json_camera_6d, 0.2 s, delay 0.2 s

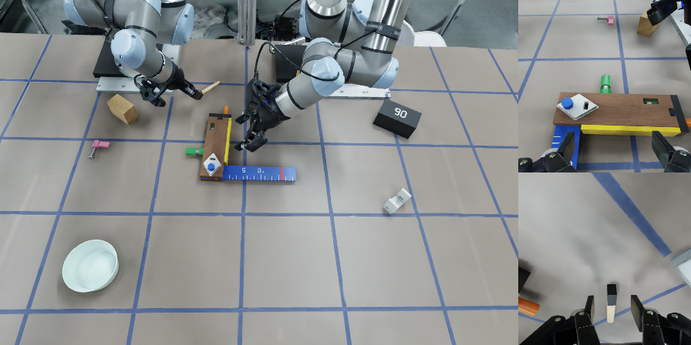R -210 -262 1036, 33 10 94, -73 -61 32, 47. L -61 -103 884, -70 37 61, -1 -86 51, 88. Camera 803, 5 -51 -86
{"right": {"position": [-0.210, -0.262, 1.036], "rotation": [-0.603, 0.788, 0.124, -0.728, -0.607, 0.318], "gripper": 0.047}, "left": {"position": [-0.061, -0.103, 0.884], "rotation": [-0.713, -0.350, -0.608, -0.008, -0.862, 0.506], "gripper": 0.088}}

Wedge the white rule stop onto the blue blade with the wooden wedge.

{"right": {"position": [-0.210, -0.258, 1.043], "rotation": [-0.603, 0.789, 0.118, -0.728, -0.604, 0.323], "gripper": 0.032}, "left": {"position": [-0.061, -0.103, 0.884], "rotation": [-0.713, -0.350, -0.608, -0.008, -0.863, 0.506], "gripper": 0.087}}
